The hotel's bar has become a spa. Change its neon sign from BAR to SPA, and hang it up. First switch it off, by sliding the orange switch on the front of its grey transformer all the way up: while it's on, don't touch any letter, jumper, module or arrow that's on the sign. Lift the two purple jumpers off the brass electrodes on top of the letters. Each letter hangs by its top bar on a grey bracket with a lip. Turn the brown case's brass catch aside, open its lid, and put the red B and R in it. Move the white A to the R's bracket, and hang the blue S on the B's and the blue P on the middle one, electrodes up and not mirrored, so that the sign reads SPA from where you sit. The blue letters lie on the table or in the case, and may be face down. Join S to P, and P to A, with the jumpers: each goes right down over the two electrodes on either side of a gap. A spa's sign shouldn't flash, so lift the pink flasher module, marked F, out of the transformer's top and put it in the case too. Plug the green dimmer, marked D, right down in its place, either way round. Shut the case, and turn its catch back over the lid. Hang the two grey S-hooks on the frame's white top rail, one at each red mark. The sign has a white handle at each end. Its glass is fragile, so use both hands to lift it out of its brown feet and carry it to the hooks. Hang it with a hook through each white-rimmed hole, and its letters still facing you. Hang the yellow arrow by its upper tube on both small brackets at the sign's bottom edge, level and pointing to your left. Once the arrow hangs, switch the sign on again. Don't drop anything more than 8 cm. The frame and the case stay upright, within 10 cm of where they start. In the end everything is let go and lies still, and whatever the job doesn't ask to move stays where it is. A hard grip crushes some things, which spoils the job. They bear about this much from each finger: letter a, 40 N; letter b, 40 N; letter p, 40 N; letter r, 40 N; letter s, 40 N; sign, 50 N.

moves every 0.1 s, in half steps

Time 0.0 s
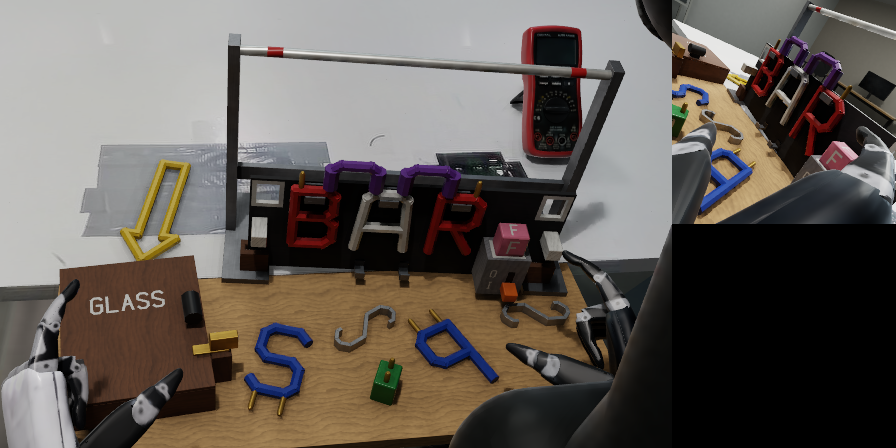C544 R569650384414494551547450573095e605668283 L473637356551487585425445537095e490668254

R500502502508500487460
R497502504514498472460
R501504506523500457460e565496528
R503504509530500448476e582492534
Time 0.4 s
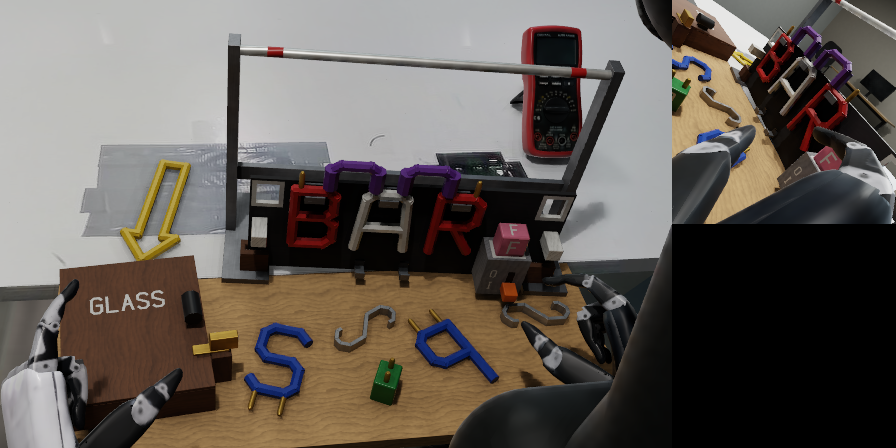C544 R569651383415507552534433566036e610668285 L473637356551487585425445537095e490668254

R501510508531498440488
R505512509531498438500
R503508509533498440500e573482537
R503506509535498441500e579478542
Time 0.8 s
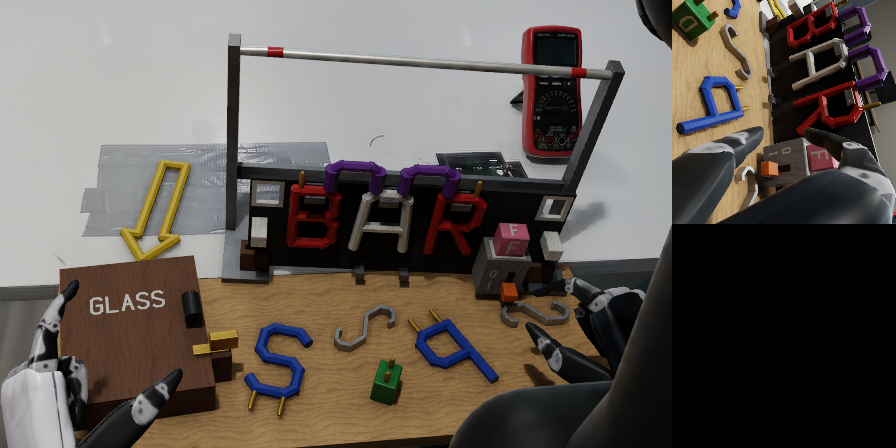C544 R569655385423531556500413549029e623666291 L473637356551487585425445537095e490668254

R503508509535498439500
R502510510533498440500
R501510510533500442500e559474541
R502510512533500442500e562470544
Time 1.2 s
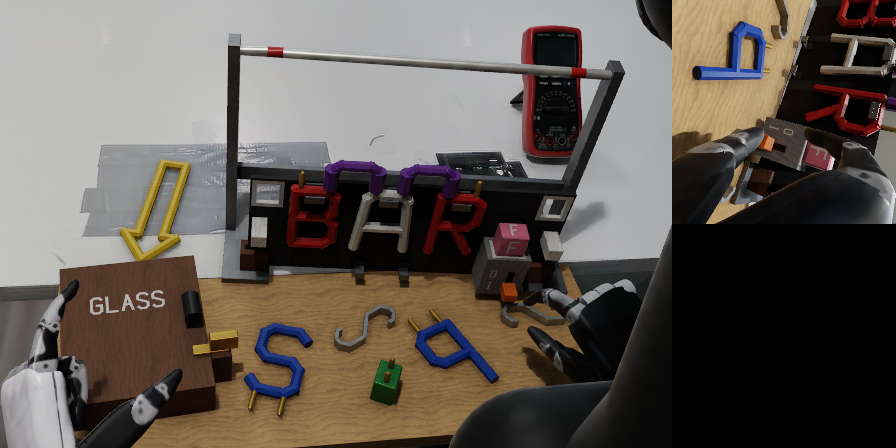C544 R569659386440547565462412529029e633662297 L473637356551487585425445537095e490668254

R502510512533498438500
R502510516533498440500
R500512516533498442500
R501510518533500440500
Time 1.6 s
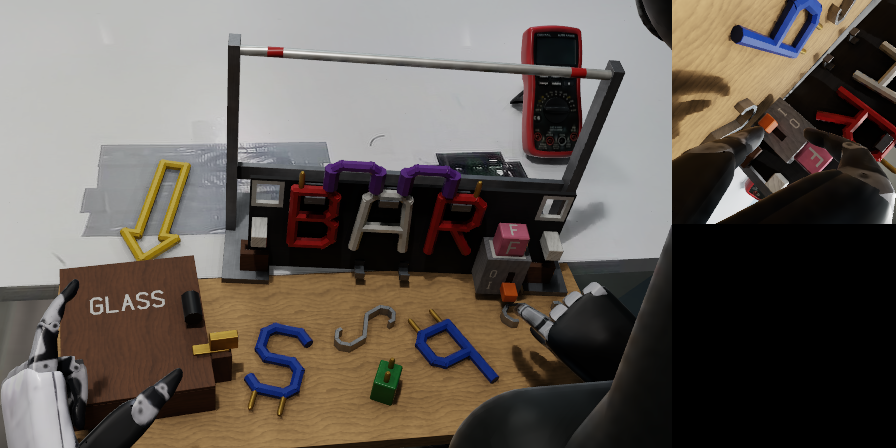C544 R570663388462552576427432510029e640658304 L473637356551487585425445537095e490668254

R501510522533500440500
R498508524533500442500e521478548
R496510528533500442500e517478551
R496508530533498442500
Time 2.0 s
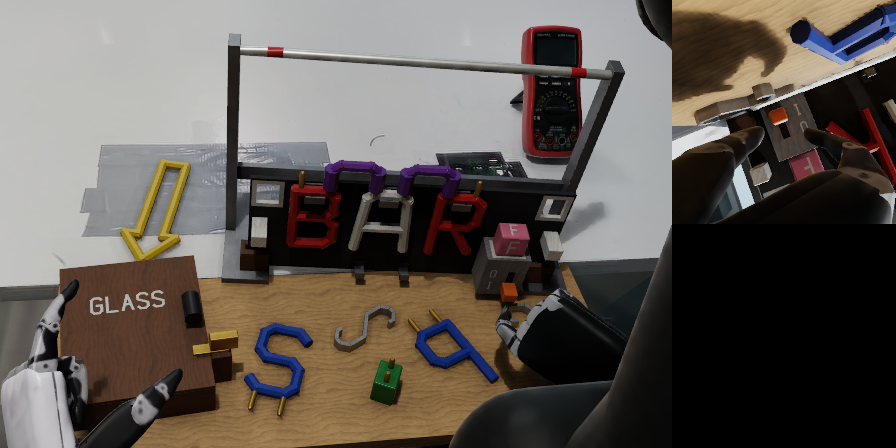C544 R570666391481547586407463500029e643655310 L473637356551487585425445537095e490668254

R497506532530498450500
R498506530525500455500
R498504524517500468500
R497500518513500478500e509480538
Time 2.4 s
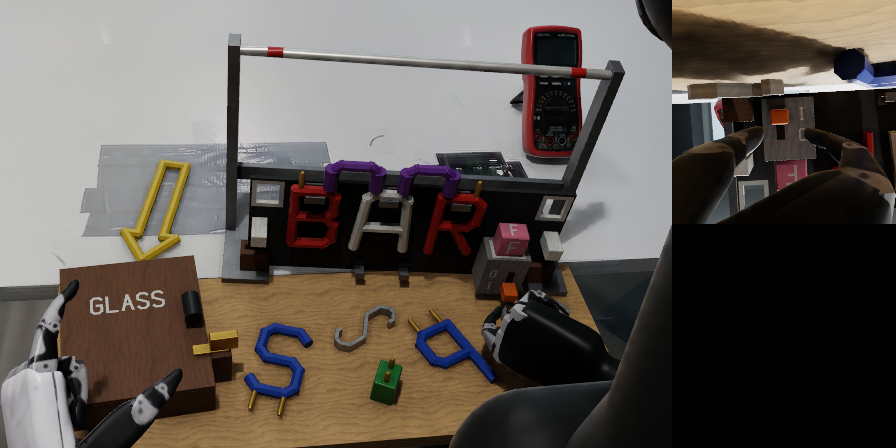C544 R569669396494536593400495495029e643653317 L473637356551487585425445537095e490668254

R500498512508500489500e510484528
R501494508505500497500
R503492507
R501494504
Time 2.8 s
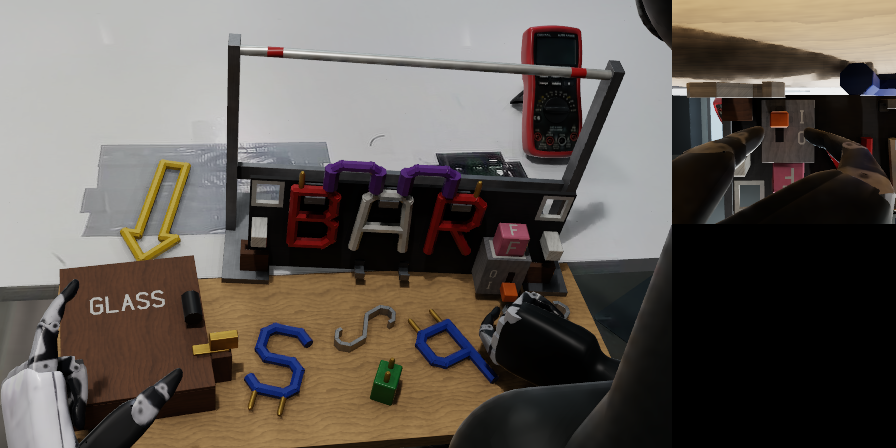C544 R569669396495534594400499495029e644652320 L473637356551487585425445537095e490668254

R501494504
R501494504
R501496504
R501498504
R500498502
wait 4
R498502512
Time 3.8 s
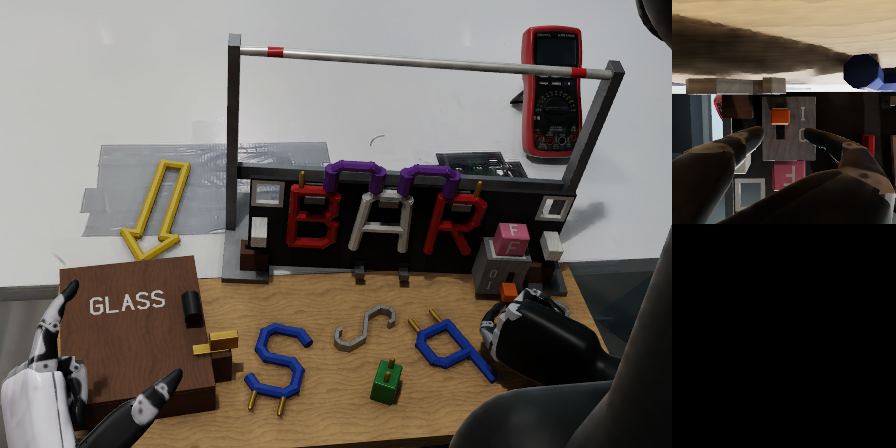C544 R569669397495533594400499495029e644651320 L473637356551487585425445537095e490668254

R499506522
R496504524
R493502517
R492502515e499492520
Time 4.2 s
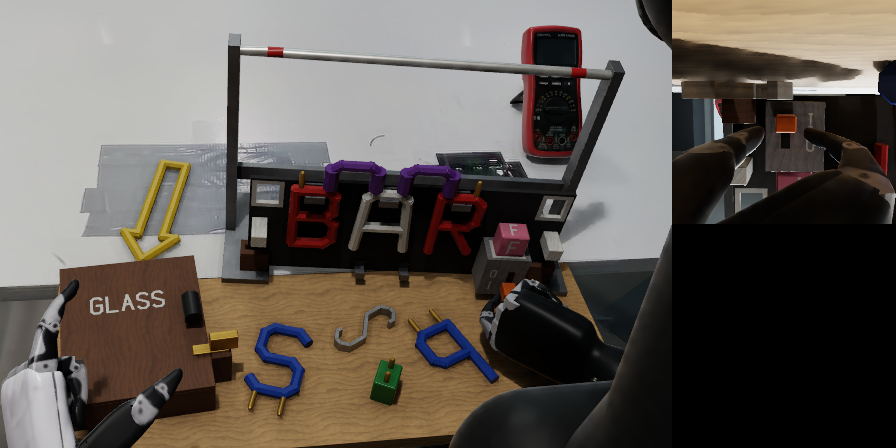C544 R569669402496533594400499496029e643651323 L473637356551487585425445537095e490668254

R494504513e499492520
R494504513
R498504516
R497504510
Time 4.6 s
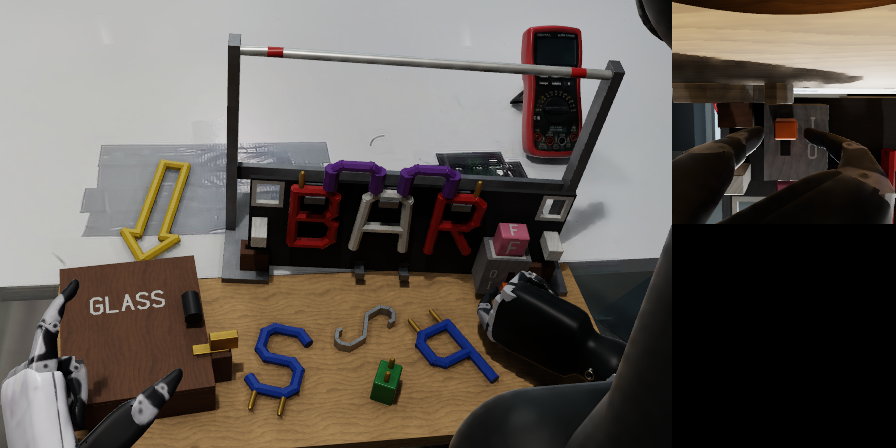C544 R569670404497533594400499497029e642650325 L473637356551487585425445537095e490668254

R496502501
R494502497
R494502497
R494502497
R494502497
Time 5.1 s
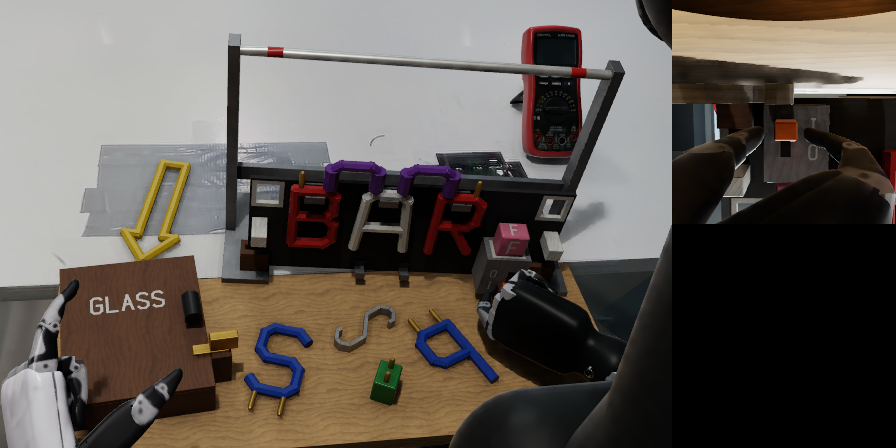C544 R569670405496533594400499496029e642650326 L473637356551487585425445537095e490668254

R494502497
hold
hold
hold
hold
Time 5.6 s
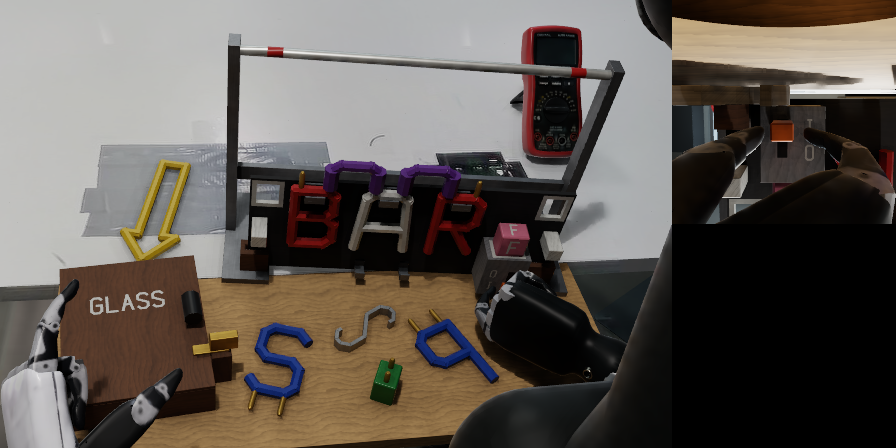C544 R569670405496533594400499496029e642650326 L473637356551487585425445537095e490668254

R500500500500500500473
R500500500500500500473
R498500498500500500489
R498500498500500500489
R500500500500500500489
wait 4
R502492498
R502482498
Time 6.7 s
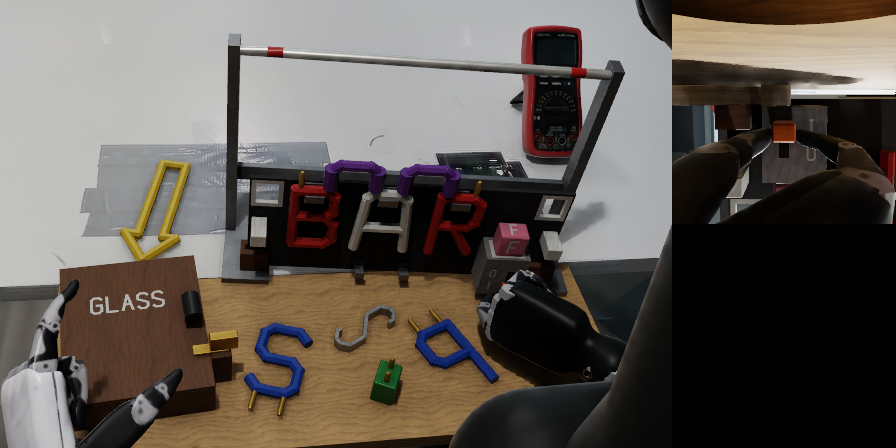C544 R569670405496533594400499496016e642650326 L473637356551487585425445537095e490668254

R504476499
R502472498
R502480500
R502490500e509488509
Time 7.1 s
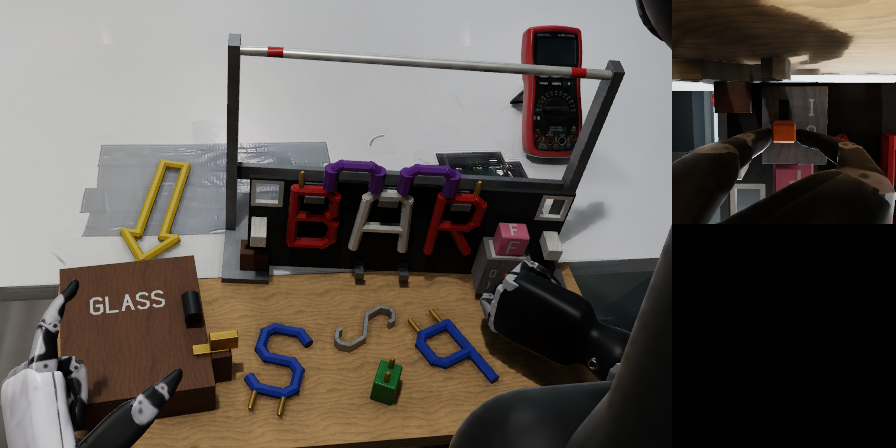C544 R569666405496533594400499496016e643649327 L473637356551487585425445537095e490668254

R504496501e507490507
R502496500
R502496500
R504498501
hold
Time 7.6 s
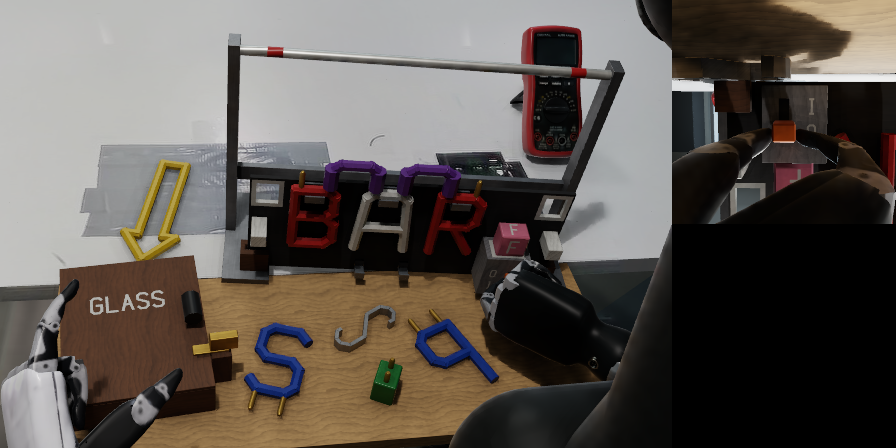C544 R569666405496533594400499496016e644648328 L473637356551487585425445537095e490668254

hold
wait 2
R500498500500500500524
R500498500500500500524
R500498500500500500515
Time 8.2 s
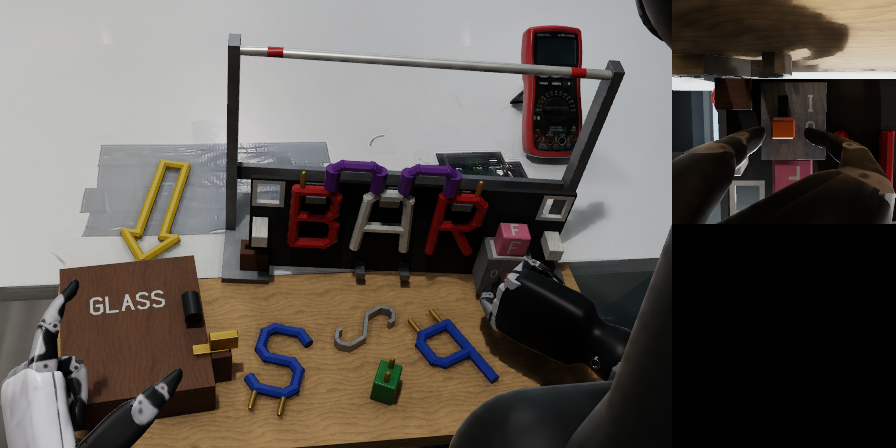C544 R569666405496533594400499496029e644648328 L473637356551487585425445537095e490668254

R502502500500500498505
R500502500
R500502500
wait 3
R501498490
R503496480
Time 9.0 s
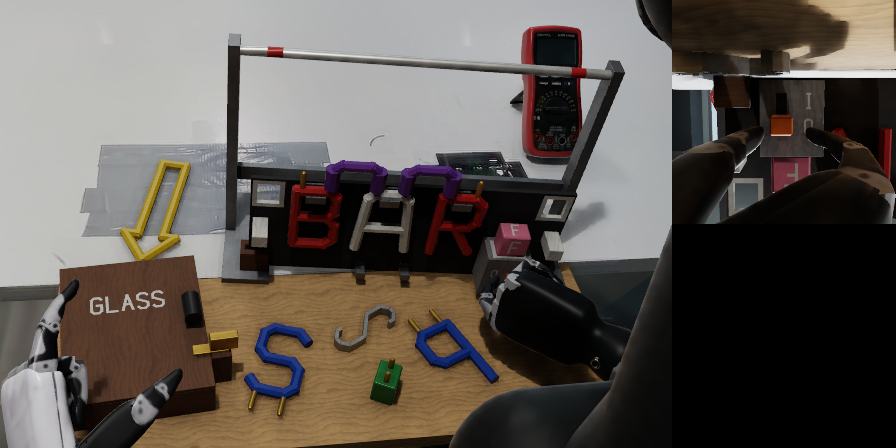C544 R569665404495533594400499495031e645648327 L473637356551487585425445537095e490668254

R504488460
R506486444
R529498454484512512500
R554514474468524526500e531490466
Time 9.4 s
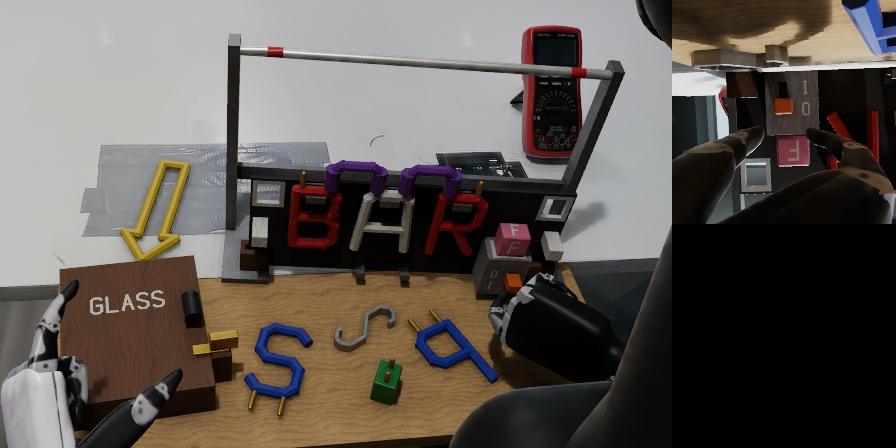C544 R571663396497539592400492500031e648647322 L473637356551487585425445537095e490668254

R569522488459532532500e531488466
R574520493457532534500
R567516496456534536500
R566516502455536534500
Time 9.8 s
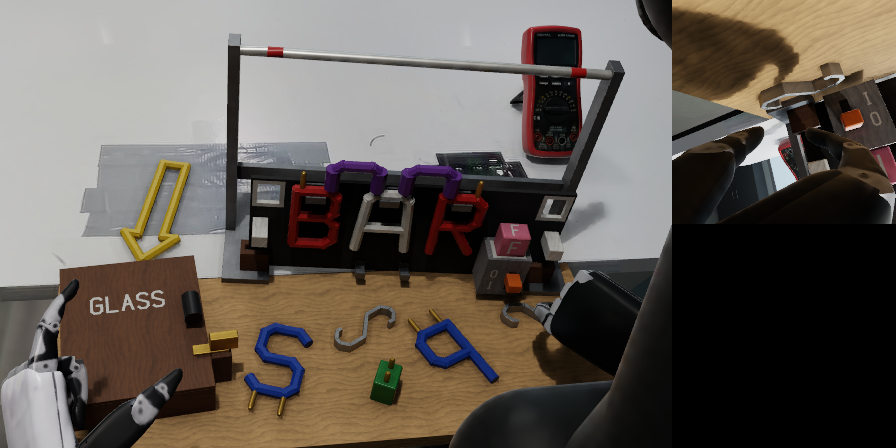C544 R584667395503567574408472528031e652646317 L473637356551487585425445537095e490668254

R556514506454534536500
R551510512456534536500
R540506516456536536500
R532504519456536536500
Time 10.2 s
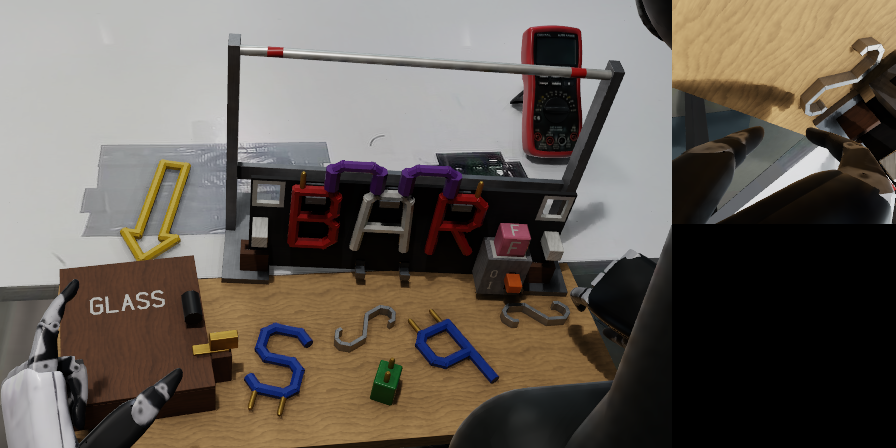C544 R593670396497588548427465559031e653646316 L473637356551487585425445537095e490668254

R517500521458534538500
R509496524458534538500
R497496522456534538500
R489494523456532538500
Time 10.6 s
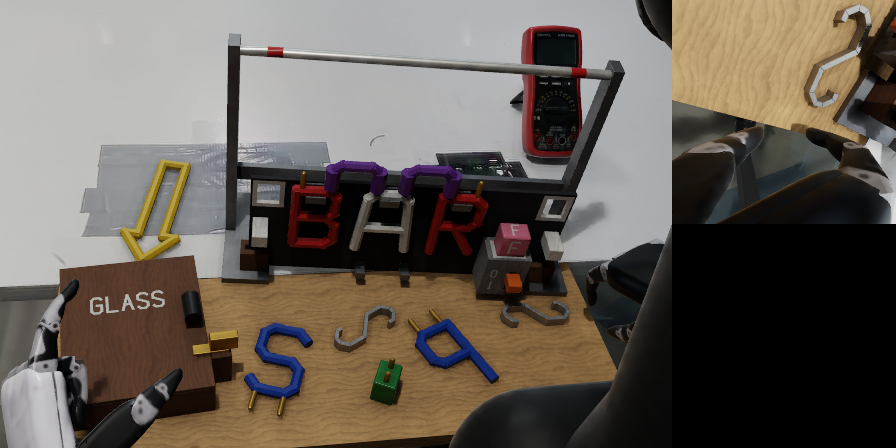C544 R595671399481596519453474584031e648648321 L473637356551487585425445537095e490668254

R473494518458532538500
R465494517458534538500e430532538
R454494511462528537500e420536533
R444496508466524535500
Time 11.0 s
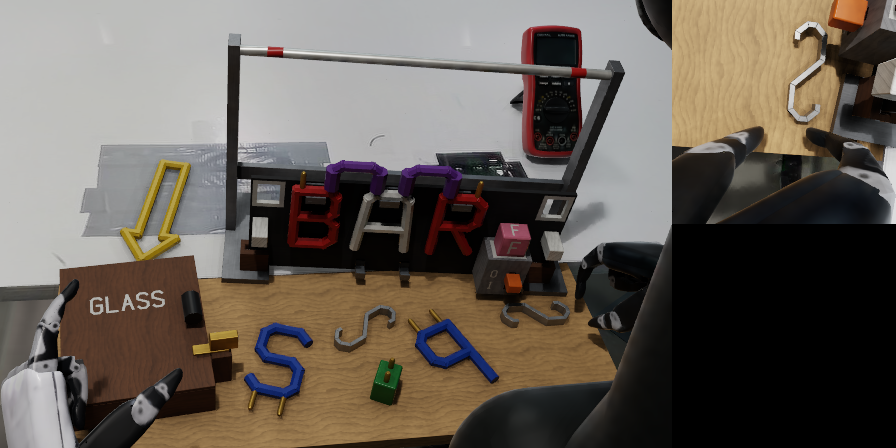C544 R590671401460592499478492597031e638652327 L473637356551487585425445537095e490668254

R453496503476518525500
R467496503483512518500
R484496502493506509500e465514505
R492498501e476512500
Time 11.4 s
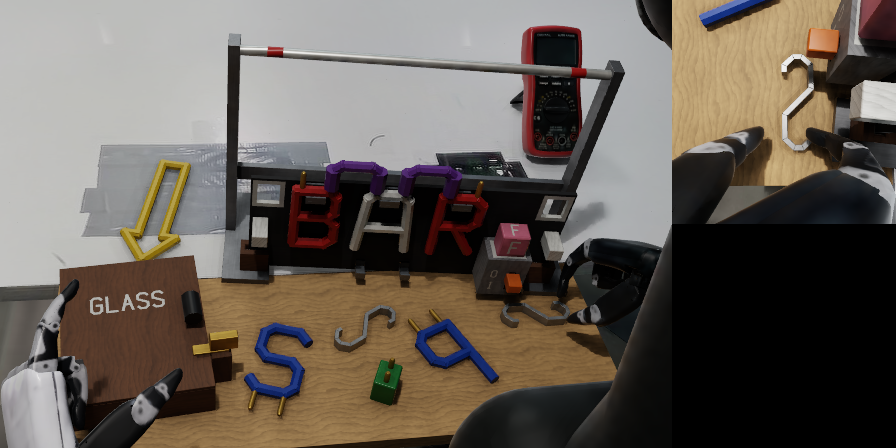C544 R586671401451587493486500599031e631655330 L473637356551487585425445537095e490668254

R492500501
hold
hold
hold
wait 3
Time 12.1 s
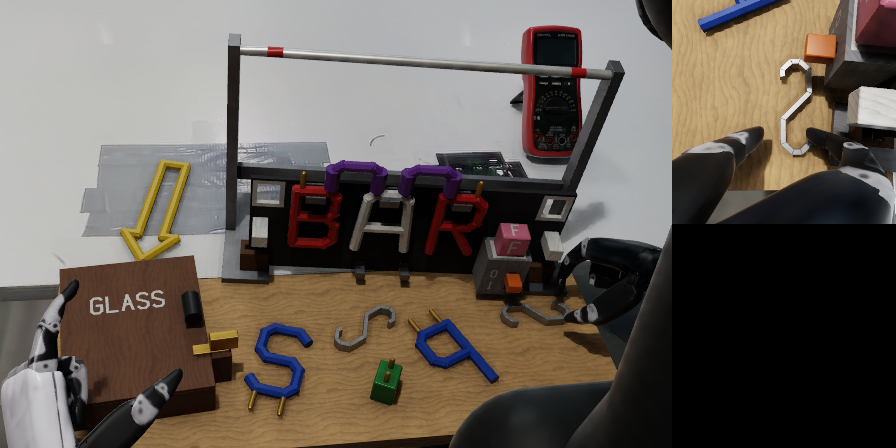C544 R585671401451587493486500599031e629655330 L473637356551487585425445537095e490668254

R496512497500500500479
R492522497500498500479
R493526495498498500490
R495524495e474518486
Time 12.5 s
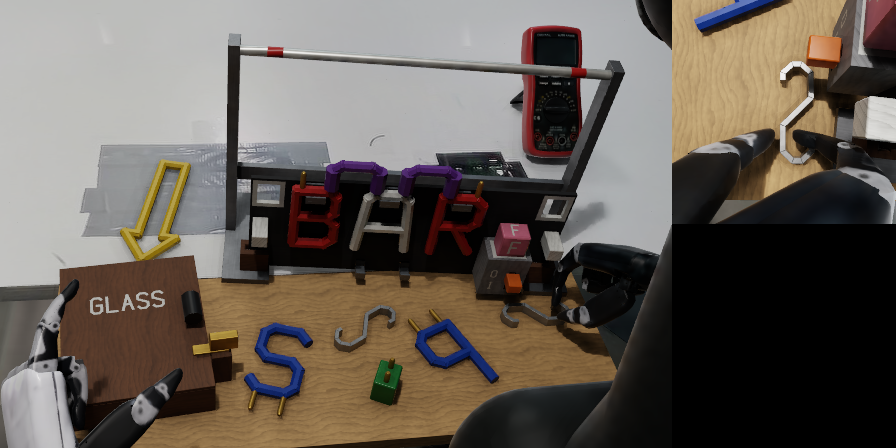C544 R584673402451587493485500599013e628656329 L473637356551487585425445537095e490668254

R497520495e472518486
R495514495
R497516495
R500516498
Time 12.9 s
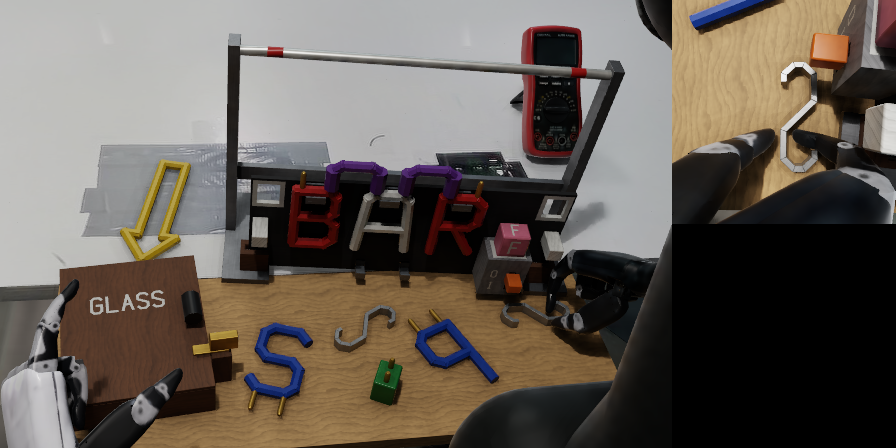C544 R583676401451587492484501599013e624658328 L473637356551487585425445537095e490668254

R498518498
R500514498e481512489
R500508498e483510491
R499506496
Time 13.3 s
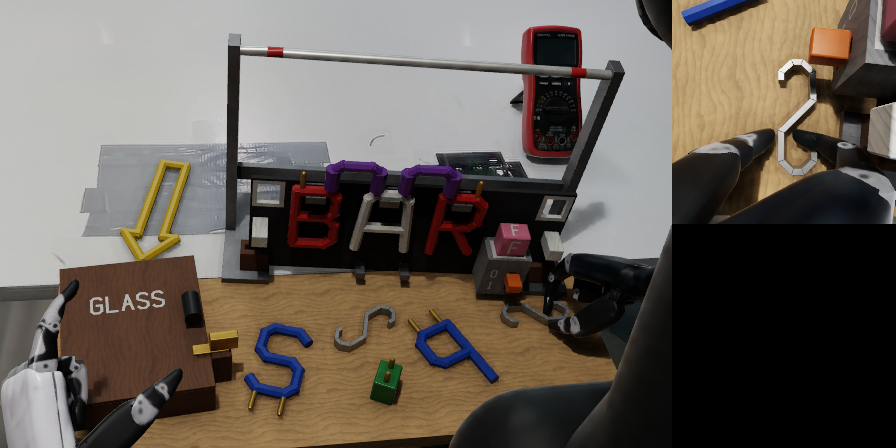C544 R582677401451587493485500599013e622660327 L473637356551487585425445537095e490668254

R501506496
R502504498
hold
hold
R502502498
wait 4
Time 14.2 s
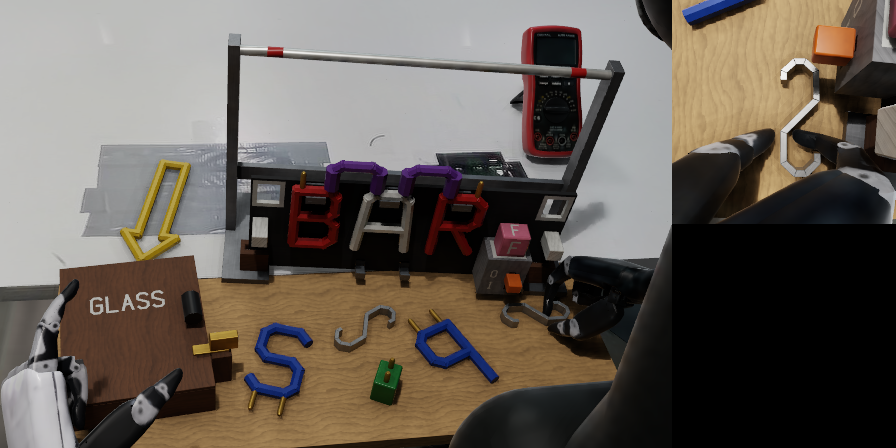C544 R582678401451587492485500599013e622660326 L473637356551487585425445537095e490668254

R500500500500500500488
R500500500500500500488
hold
hold
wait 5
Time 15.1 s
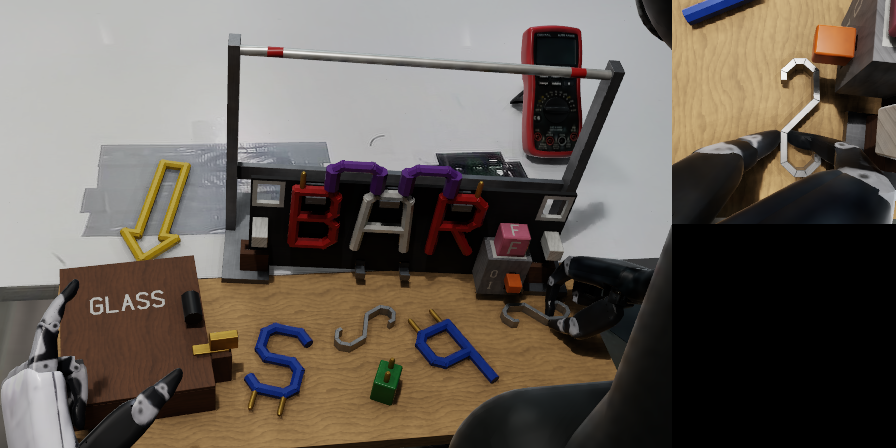C544 R582678401451587492485500599004e622660326 L473637356551487585425445537095e490668254

R502480502 L525500512497510510460
R502458502 L549500523493520517460
R511464496517496492500 L583498539490528525460
R521472495534492487500 L604494548490530527470e454504540
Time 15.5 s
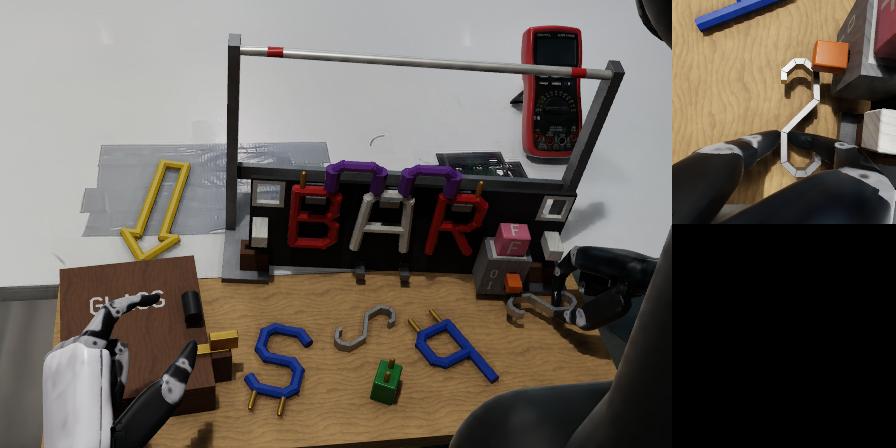C544 R583673401453588497483494598004e624659325 L485638362563499578437440550034e486669258

R528484478547488481500 L618490552492530525482e461508555
R531488466554486476500 L620490552492530525500
R522486459558484474500 L623492555493528521500
R514488458558484474500 L621492556495526521500
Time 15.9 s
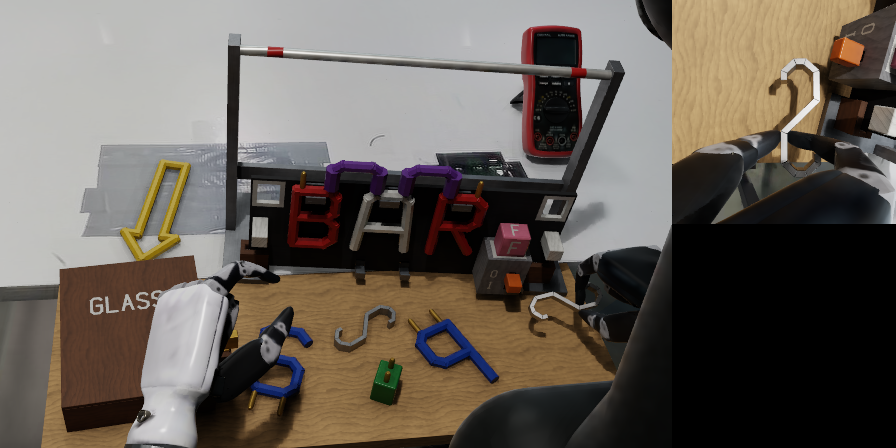C544 R588667397467589531471459586004e630662311 L508638372575517564459435564023e483671271

R500486460556482474500 L623494557493526519500
R492486460556482474500 L621496556493526519500
R481482465558484476500 L606498550493524517500
R472482468556484476500 L593500544496522516500
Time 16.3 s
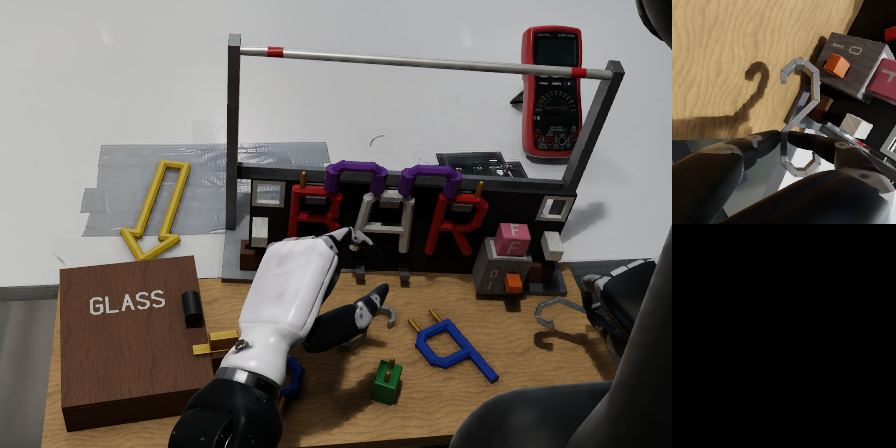C544 R587662393477576561454436562004e632662298 L528639381581529551478435573023e486672286

R460480472556484476500 L566500534496516512500
R455474475558482476500 L549502525497512508500
R448470482558482478500e493502491 L522500513499506504500
R443466487558484478500 L507498505
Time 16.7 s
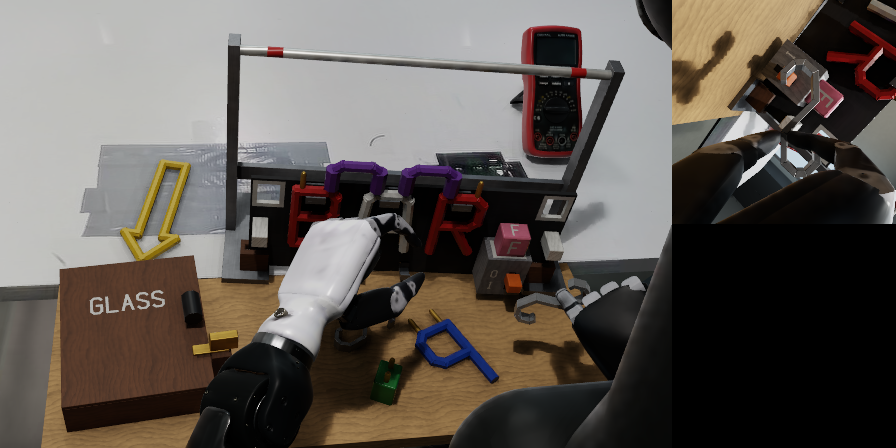C544 R577654388480543588434428520004e631663292 L537640386583535544488435575023e487671295

R434462492560482477500
R430458498560482477500
R425454503562482477500
R420450506562482477500
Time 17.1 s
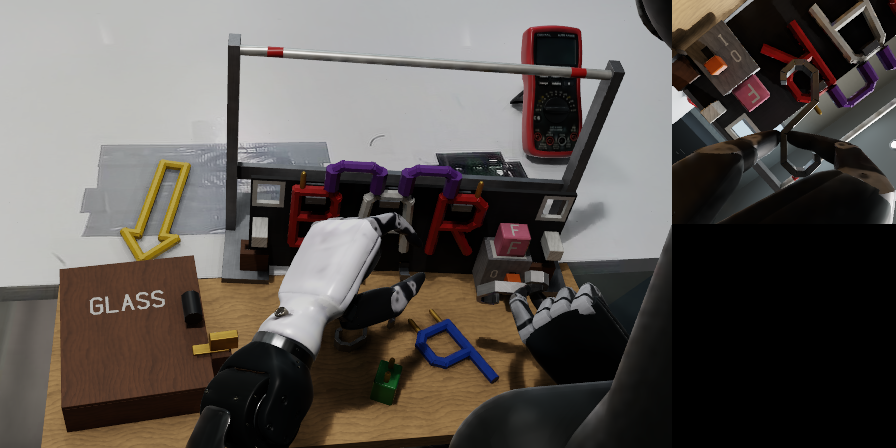C544 R564647386474507596421441483004e626665298 L537640386583535543488435575023e487671295

R426454511556482480500
R433454514551484483500e454506564
R450464513536488487500e457506546
R464472511525494496500
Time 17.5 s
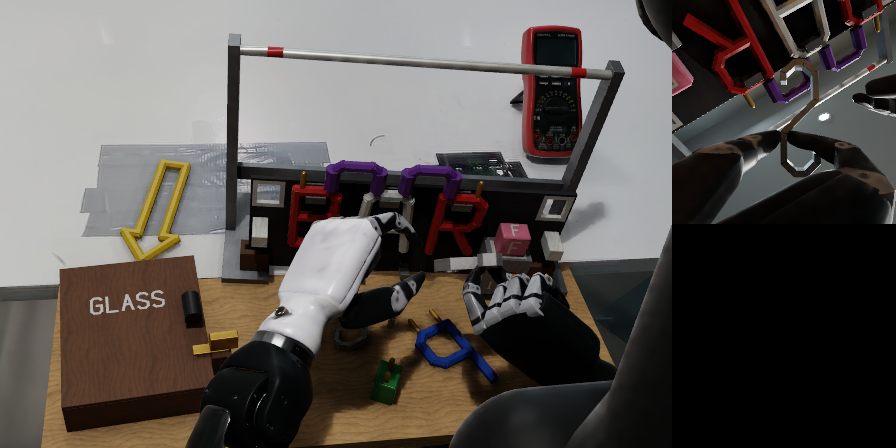C544 R553641388464482592418460460004e620666308 L537640386583535543488435575023e487671296

R481482505514496498500
R491492503
R496494501
R498498500
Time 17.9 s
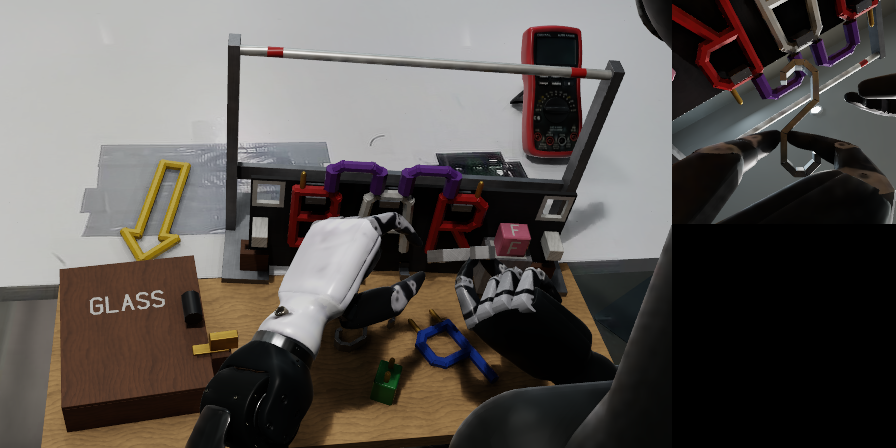C544 R551639388464479591418462458004e618666310 L537640386583535543488435575023e487671296

hold
hold
hold
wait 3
L511502508
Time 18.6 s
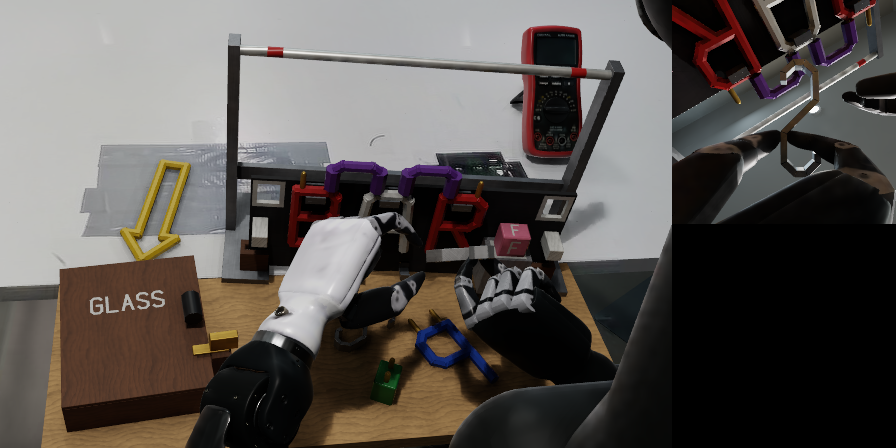C544 R551639388463478590418462457004e618666310 L538640386583535543488435575023e487671296

L518506513502498502500
L522506515
L521504511
L515502510
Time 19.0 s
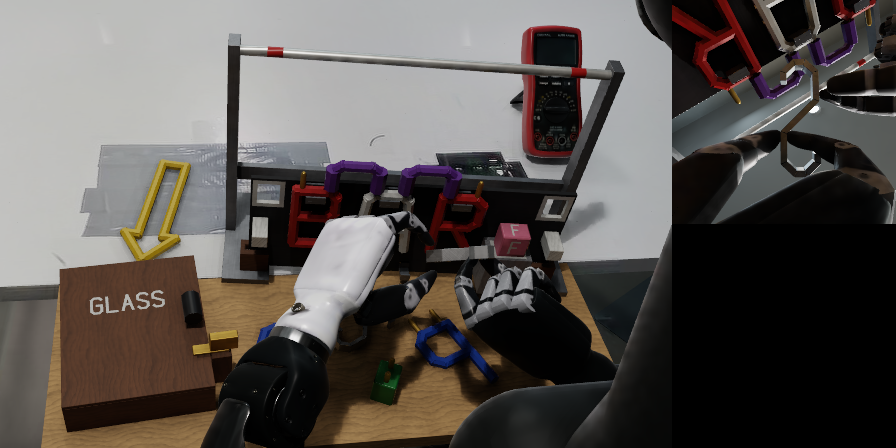C544 R551639388463478590418462457004e618666310 L541642389582537543489435576023e490671298

L509502507
L509502505
L511502506
L513502506
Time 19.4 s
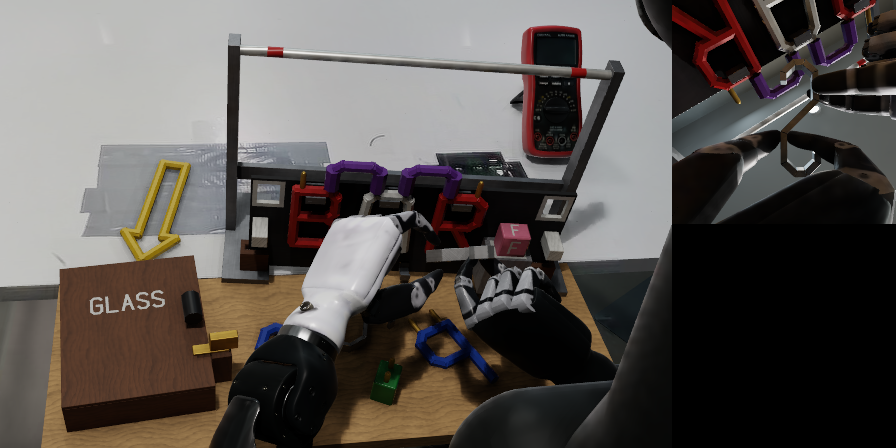C544 R551639388463478590418462457004e618666310 L543642390582537544489436576023e491671298

L511502506
L506500503
hold
hold
hold
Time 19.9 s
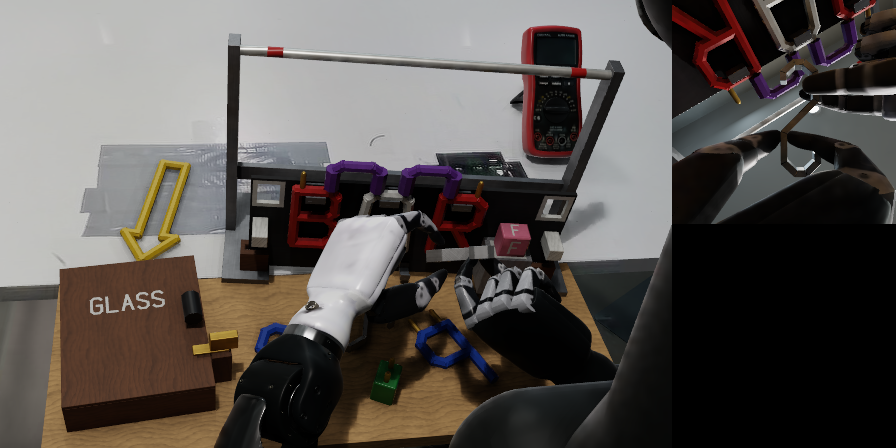C544 R551639388463478590418462457004e618666310 L544643390582537544489436576023e492670299

L498494500
L498492498
L498494500
L498496500
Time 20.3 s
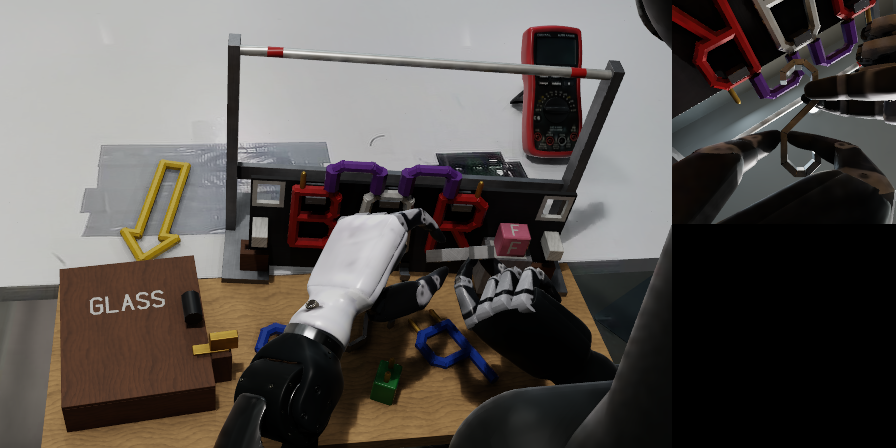C544 R551639388463478590418462457004e618666310 L544642390582536544489435575023e492670299

hold
hold
hold
L498500500500498502477
L498500500500498502477
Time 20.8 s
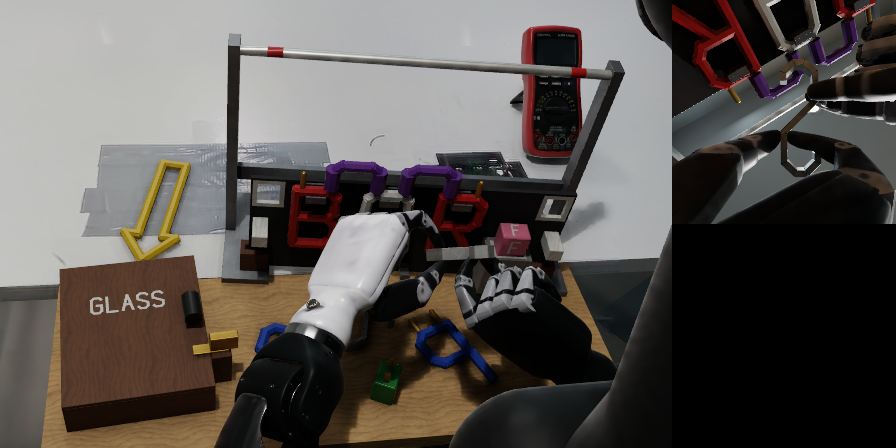C544 R551639388463478590418462457004e618666310 L544642390582537544489435575011e492670299

L498500500500498500492
L498500502500500500492
L498500500500500500492
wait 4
R500500500498500500521
R500500500498500500521
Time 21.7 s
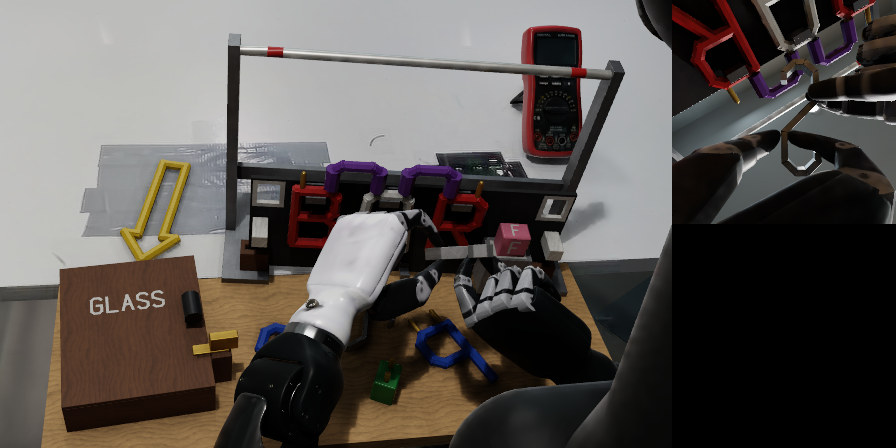C544 R551639388463478590418462457010e618666311 L544641390582537545488435575011e492670299

R500500500500500500512
L504502499
L504502499
L502502500
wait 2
R503504492
R509508483
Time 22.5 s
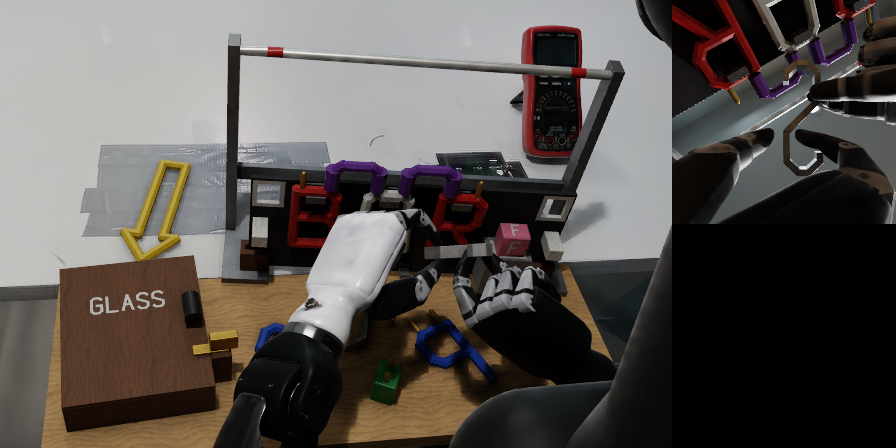C544 R551639388463478590418462457016e619666309 L544641390582536545488435575011e492670299

R514522464
R516530448e498510435
R553530459e519502440
R592524481496502501500
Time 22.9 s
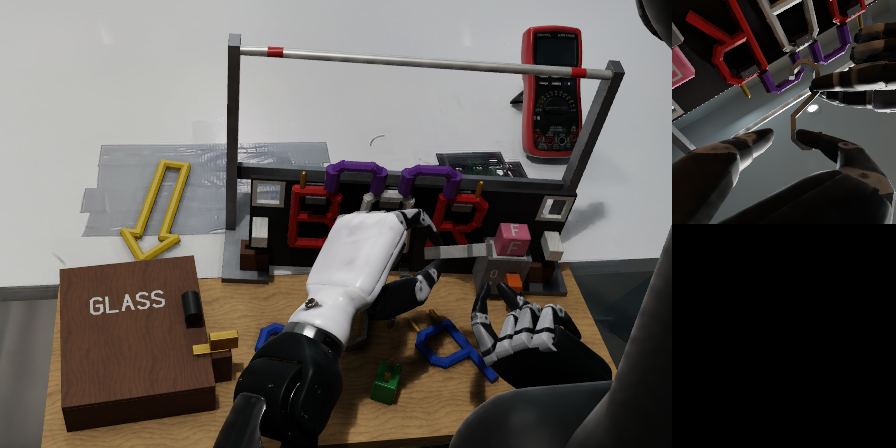C544 R555642381462478590419462456016e620667302 L544641390582536545488435575011e492670299

R596478508
R576436519
R545424513
R521438507e520490513
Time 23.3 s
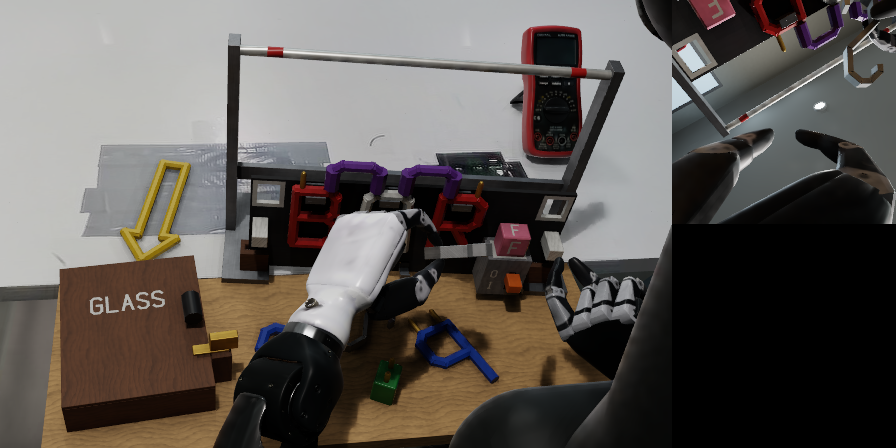C544 R571633383463479591418462458016e632662302 L544641390582536545488435575011e492670299

R506470501e499500504
R502486500
L480488509
R498500498 L461476520
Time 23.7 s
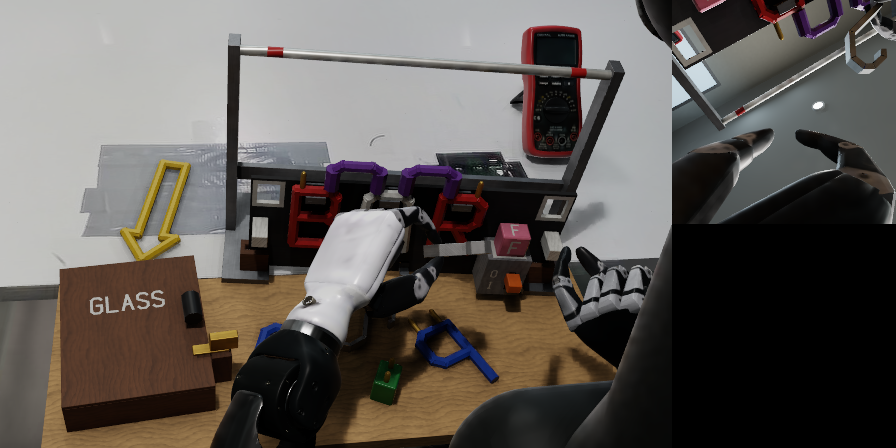C544 R571631383463479591418462458016e632662302 L542640391582536544488435575011e490670301

R498500498 L434458533508498511492
L422448537515496520492
L432452532527496538492
L450462525536496554492
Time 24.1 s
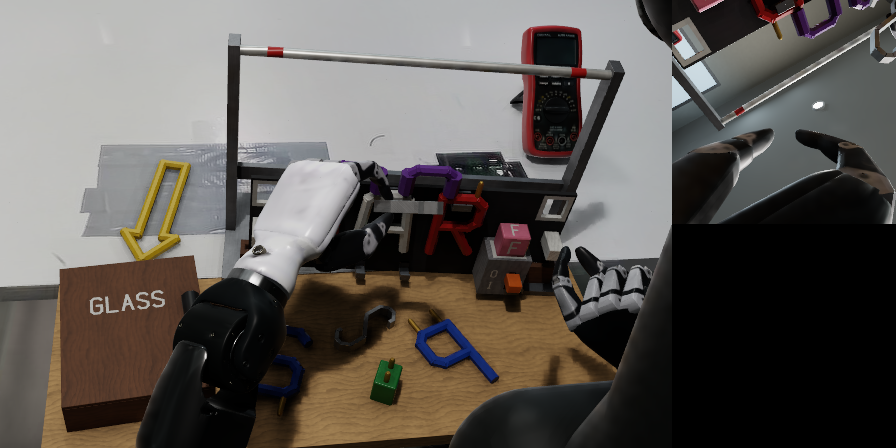C544 R571631383463479591418462458016e632662302 L529633397574545551499425567011e478665308

L459468520540498559492
L459468520540498559492
L454468523540496559492
L454468525540496559492
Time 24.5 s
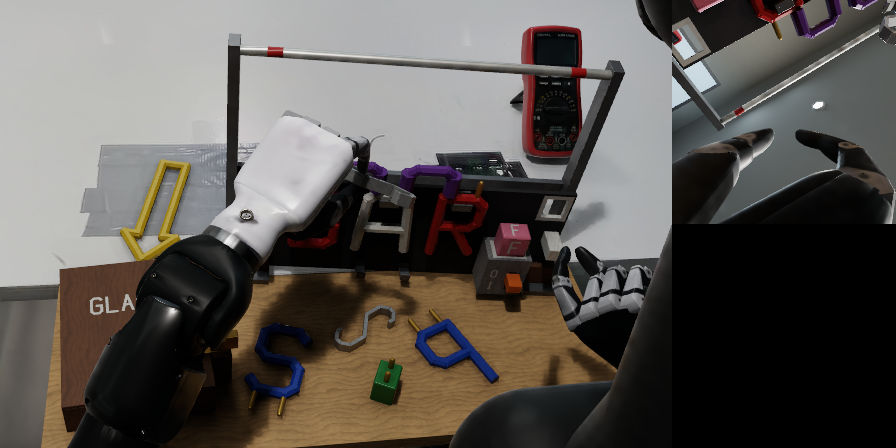C544 R571631383463479591418462458016e632662302 L522628401551555566532417545011e465657315

L454468525540496559492e414434532
R500500500 L456468526540496557492e413424529
L453468527540496559492
R498500500 L455468530538496558492
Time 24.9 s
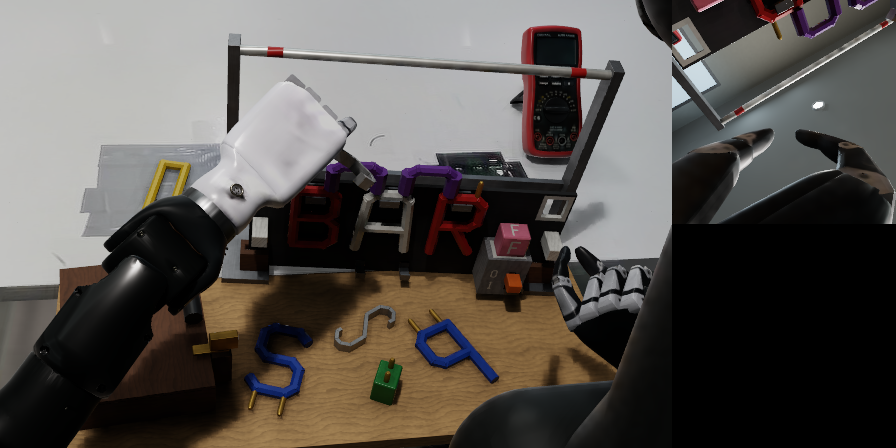C544 R571631383463479591418462458016e632663302 L513623406527550582563426525011e450645320

R498500500 L459470528538496558492
R500502500 L461470529538496558492e442418522
L463474529538496556492e442414520
L461472533540496559492
